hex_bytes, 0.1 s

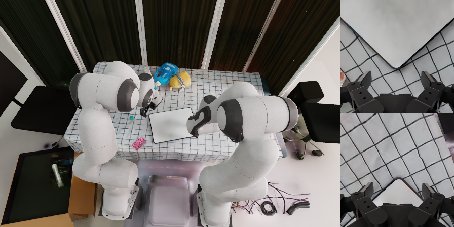R 210 1055 556, 0 100 1, -54 0 -84, 85. L -115 1056 700, 0 100 0, -54 0 -84, 85. Camera 1108, 2 84 54, 100 -2 0

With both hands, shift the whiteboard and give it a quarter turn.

81081280E7F88057FE005800800800800800800000
